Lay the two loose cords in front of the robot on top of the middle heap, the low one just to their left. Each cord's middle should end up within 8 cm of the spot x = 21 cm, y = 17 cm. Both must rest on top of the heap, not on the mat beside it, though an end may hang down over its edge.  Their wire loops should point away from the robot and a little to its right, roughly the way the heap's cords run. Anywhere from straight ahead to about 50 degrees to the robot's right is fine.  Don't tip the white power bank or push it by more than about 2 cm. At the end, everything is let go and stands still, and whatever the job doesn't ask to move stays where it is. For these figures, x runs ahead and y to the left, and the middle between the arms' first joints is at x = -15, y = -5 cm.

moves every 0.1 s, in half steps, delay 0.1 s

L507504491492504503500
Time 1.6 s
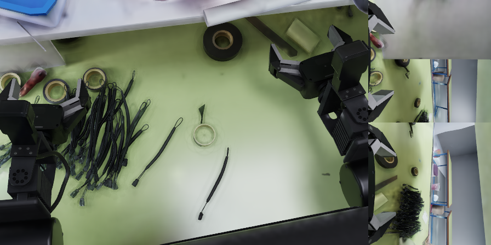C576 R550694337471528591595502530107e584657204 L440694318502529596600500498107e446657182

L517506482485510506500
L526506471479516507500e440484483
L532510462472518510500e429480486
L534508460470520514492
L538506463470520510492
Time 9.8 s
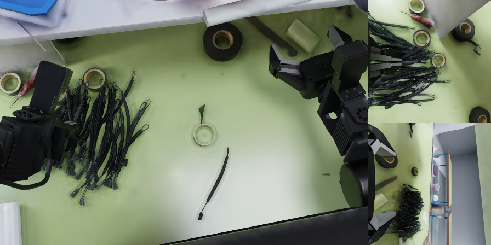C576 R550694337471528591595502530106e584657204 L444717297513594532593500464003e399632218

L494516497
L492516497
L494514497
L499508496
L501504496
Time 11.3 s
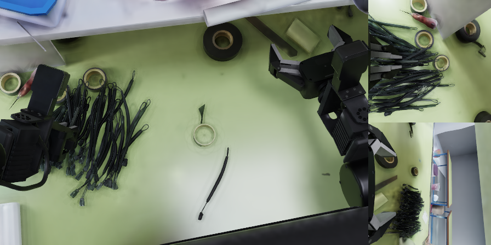C576 R550694337471528591595502530106e584657204 L443719296513594531593499464017e400632218

L529448494
L551464485502502500500
L564476479
L564488477500504498510
L568496475500504500510
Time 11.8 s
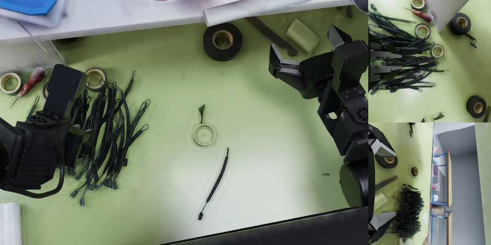C576 R550694337471528591595502530106e584657204 L453710292513594532593500463020e401634217

L573500472500506500507
L577502470500506498510
L575502470498504498509
L575502468498504498507
L575500470500506498511
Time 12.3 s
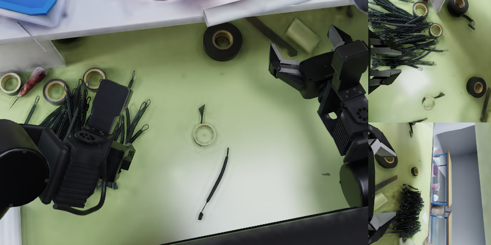C576 R550694337471528591595502530106e584657204 L468710286513594531592501460033e407640218

L575502470498506498509
L575502470498504498506
L575502470500504498510
L575502468498504498510
L575500470498506498507
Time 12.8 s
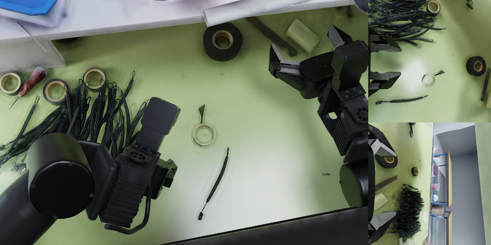C576 R550694337471528591595502530106e584657204 L487711279514594531590501457047e418648218

L575500472500506498510
L568502473500504500509
L560502474498502498506
L547500480
L534500485500502500500
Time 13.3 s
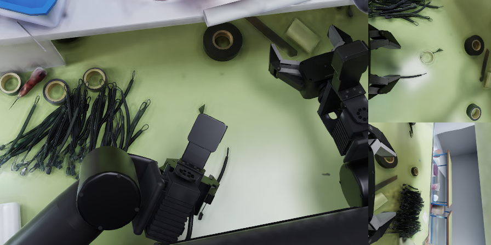C576 R550694337471528591595502530106e584657204 L504711273516594530589500454057e428653218

L530502488
L526502489
L519500491
L517500492
L515502494
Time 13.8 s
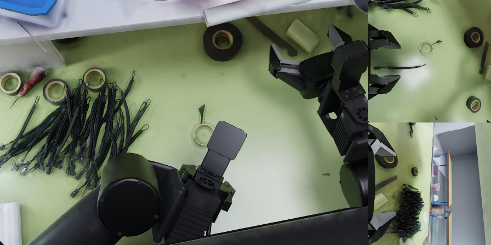C576 R550694337471528591595502530106e584657204 L510711270516594530588500453058e433655218

L515502494
L515500494
L513500494
L506500497
hold
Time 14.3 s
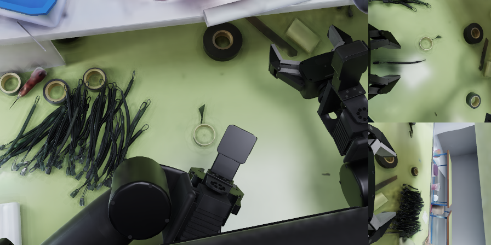C576 R550694337471528591595502530106e584657204 L513711269516594530588500453058e435656217

hold
hold
L503520505500502500484
L509542509500502500484
L509552511500500500472
L510554514500500500479
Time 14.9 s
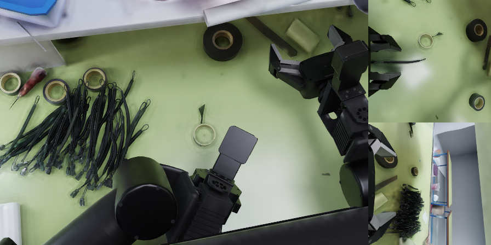C576 R550694337471528591595502530106e584657204 L514717270517594530588499453042e436656218

L507544511500500502487
L505534509
L505520507
L501510504
L501502504500500500473
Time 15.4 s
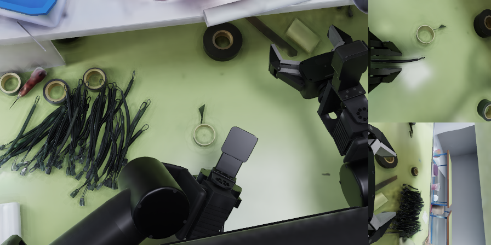C576 R550694337471528591595502530106e584657204 L516726271516594530588500453027e438656220

L499500504500500500473
L500500502500500500484
hold
hold
hold
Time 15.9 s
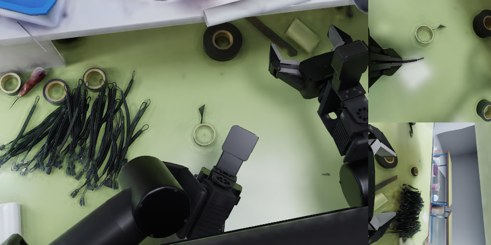C576 R550694337471528591595502530106e584657204 L516726272516594530588500453004e438656220

L498478500
L498454500
L501440504
L501442504
L504464503e495496507
L504486503e493496507
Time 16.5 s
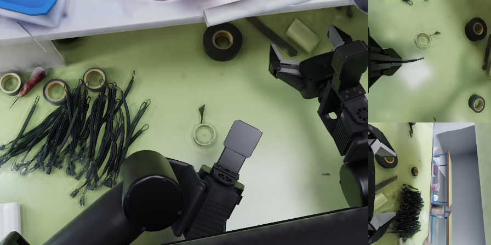C576 R550694337471528591595502530106e584657204 L516715271516594529588500453004e438656220

L497498504
L497498504
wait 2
L472498510
L445498521500496500497
L427498528502494500497
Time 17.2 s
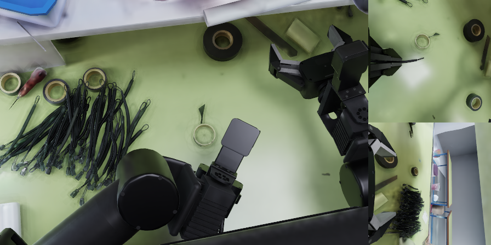C576 R550694337471528591595502530106e584657204 L513714272516594529588499453004e436655221

L427496528502494500497
L427496528500492500497
L455498518
L455498518
L447496521500496500497
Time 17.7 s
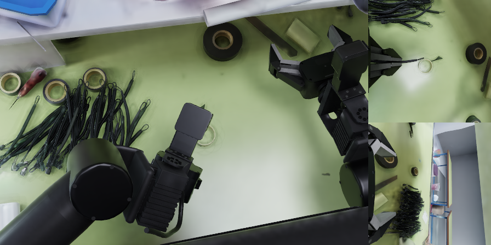C576 R550694337471528591595502530106e584657204 L498714278515594530590499457004e424651220

L425496530502492502497
L455498518
L453498518
L444496522500496500497
L423496532502492502497
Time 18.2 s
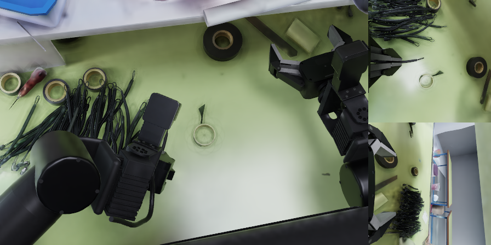C576 R550694337471528591595502530106e584657204 L485713282515594531592499460004e417647219

L453498518
L451498517500496502497
L444498522500494500497
L425496530502492502497e473480492
L451498517
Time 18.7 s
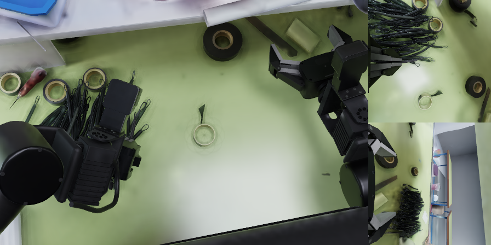C576 R550694337471528591595502530106e584657204 L471713288513594532593499464004e409642219

L454502514
L447506515498498500497
L436504521
L451500519
L468512514
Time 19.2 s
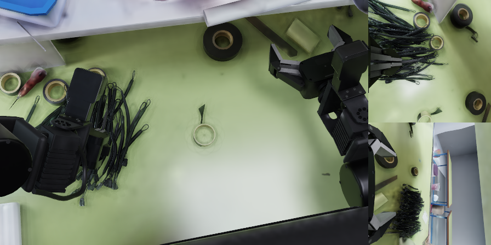C576 R550694337471528591595502530106e584657204 L458713292512594532594499466004e404638218

L479520509
L488522502
L490518501
L492516503
L492514503
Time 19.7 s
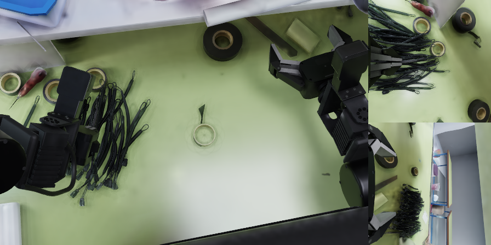C576 R550694337471528591595502530106e584657204 L454717294512594532594500466004e403637218

L494514501
L494514501
L496512501
L498506502
hold
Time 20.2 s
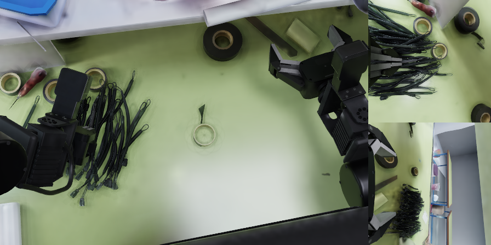C576 R550694337471528591595502530106e584657204 L452720294511594532594500466004e403637218

hold
hold
L502500500500498498517
L502498500500498498517
L501474496500500500514
L499450494500500500505
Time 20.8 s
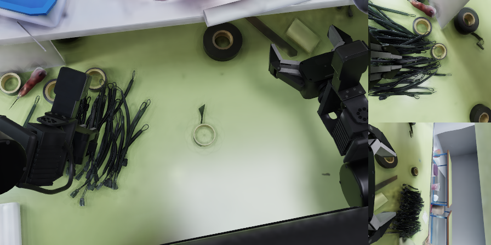C576 R550694337471528591595502530106e584657204 L452719295512594532594499467016e403636218

L492426485502500500532
L484418471502500500531
L483430465500500500540
L481446463500500502526
L489472478500500502516
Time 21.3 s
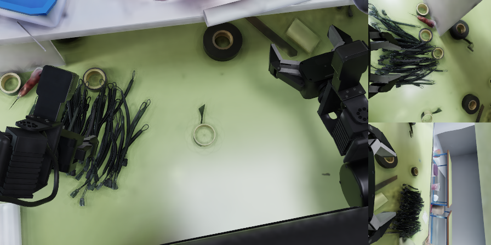C576 R550694337471528591595502530106e584657204 L451702289512594532594499467059e397630214

L493494493500500500506
L500500498
hold
hold
hold
